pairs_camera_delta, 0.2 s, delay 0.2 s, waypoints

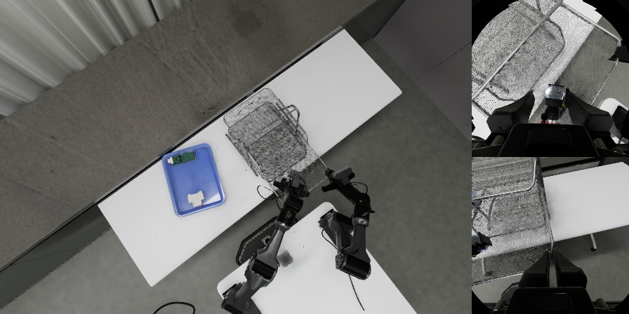R 419 72 1225, -35 -50 79, 90 -42 14, 7. L 246 114 1211, 16 -27 95, 94 33 -6, 56. Camera 1340, 0 -18 -98

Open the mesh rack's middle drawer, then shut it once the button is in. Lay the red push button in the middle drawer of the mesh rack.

R: position x=+0 y=+0 z=+0 rotation rx=+0.0 ry=+0.2 rz=-0.2 grip=-5 | L: position x=-8 y=+15 z=-46 rotation rx=+0.1 ry=-0.1 rz=+0.5 grip=-1
